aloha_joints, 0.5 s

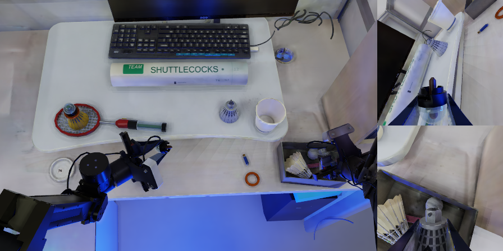R joints -28 77 38 -18 -29 -37, 309 -367 70, 60 20 -77, 30 -95 -1, 31. L joints -20 98 26 62 35 62, 340 64 107, 54 -82 -16, -57 -23 -79, 33. Camera 14 5 909, 43 -2 -90, -5 -100 -1
[-0.342, 1.712, 0.461, 1.086, 0.610, 1.078, 0.37, -0.489, 1.351, 0.665, -0.317, -0.506, -0.648, 0.36]

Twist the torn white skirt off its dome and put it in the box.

[-0.342, 1.712, 0.461, 1.086, 0.610, 1.078, 0.00, -0.485, 1.378, 0.636, -0.252, -0.505, -0.643, 0.00]
